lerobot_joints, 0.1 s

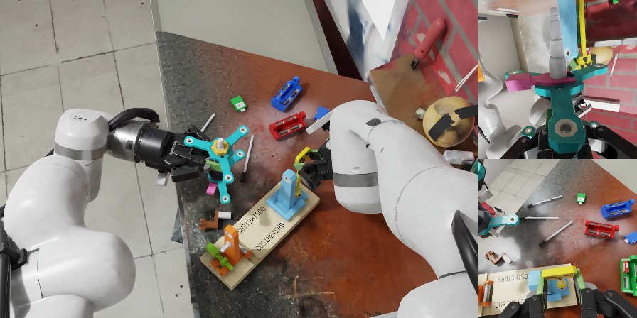R joints -10 -1 7 -143 93 157 -118, 553 -228 190, 60 37 -71, 53 -85 0, 40. L joints 6 56 -11 -73 -64 72 -48, 581 -46 219, -50 -87 0, 87 -50 -1, 22. Camera 2 62 1208, 50 -13 -86, -25 -97 0
{"right_j1.pos": -9.7, "right_j2.pos": -1.3, "right_j3.pos": 7.4, "right_j4.pos": -143.3, "right_j5.pos": 93.4, "right_j6.pos": 156.8, "right_j7.pos": -118.0, "right_grip.pos": 45, "left_j1.pos": 6.0, "left_j2.pos": 56.1, "left_j3.pos": -10.7, "left_j4.pos": -73.3, "left_j5.pos": -63.8, "left_j6.pos": 72.3, "left_j7.pos": -48.2, "left_grip.pos": 25}

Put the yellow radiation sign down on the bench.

{"right_j1.pos": -9.6, "right_j2.pos": -2.0, "right_j3.pos": 7.4, "right_j4.pos": -143.5, "right_j5.pos": 92.3, "right_j6.pos": 156.9, "right_j7.pos": -116.7, "right_grip.pos": 0, "left_j1.pos": 6.0, "left_j2.pos": 56.1, "left_j3.pos": -10.7, "left_j4.pos": -73.3, "left_j5.pos": -63.8, "left_j6.pos": 72.3, "left_j7.pos": -48.2, "left_grip.pos": 0}
